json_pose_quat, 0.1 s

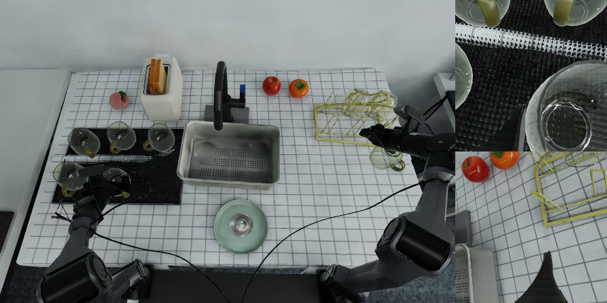R 409 -411 206, 56 30 -77, -20 -85 -48, 52. L 296 416 82, 65 14 -75, 21 -98 0, 89. Camera 9 -1 937, 42 3 -91, 3 -100 -2
{"right": {"position": [0.409, -0.411, 0.206], "rotation": [0.212, -0.926, 0.167, -0.264], "gripper": 0.052}, "left": {"position": [0.296, 0.416, 0.082], "rotation": [0.037, -0.930, -0.097, -0.353], "gripper": 0.089}}

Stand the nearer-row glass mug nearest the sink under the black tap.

{"right": {"position": [0.413, -0.381, 0.205], "rotation": [0.245, -0.915, 0.215, -0.237], "gripper": 0.038}, "left": {"position": [0.300, 0.414, 0.095], "rotation": [0.035, -0.927, -0.095, -0.361], "gripper": 0.048}}
